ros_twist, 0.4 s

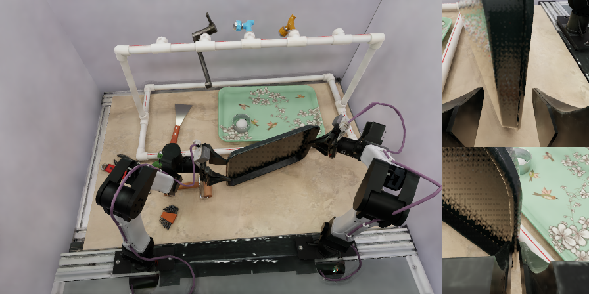R 340 -313 132, 59 78 -22, 80 -60 -1, 8. L 254 10 134, -9 -100 0, -100 9 2, 55. Camera -155 42 971, 51 -2 -86, -7 -100 -2

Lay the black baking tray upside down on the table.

right_twist: {linear: {x: 0.000, y: 0.000, z: 0.000}, angular: {x: 0.00, y: 0.00, z: 0.00}}
right_gripper: {position: 0.000}
left_twist: {linear: {x: -0.002, y: 0.000, z: 0.001}, angular: {x: 0.00, y: 0.00, z: 0.01}}
left_gripper: {position: 0.051}
